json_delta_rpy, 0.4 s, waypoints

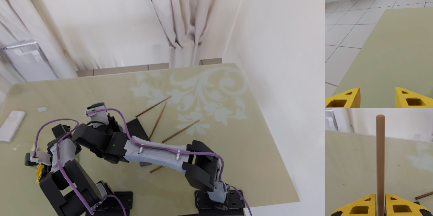R 270 222 252, 88 26 -39, 29 -96 1, 4. L 75 472 139, -51 78 -36, 86 44 -26, 28. Camera -93 -16 915, 51 2 -86, -1 -100 -2

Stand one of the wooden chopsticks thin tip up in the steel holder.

{"right": {"position": {"x": -5.4, "y": -10.8, "z": -35.3}, "rotation": {"roll": 0.1, "pitch": 0.2, "yaw": 0.1}, "grip": 0.00}, "left": {"position": {"x": 0.1, "y": -0.1, "z": -0.2}}}
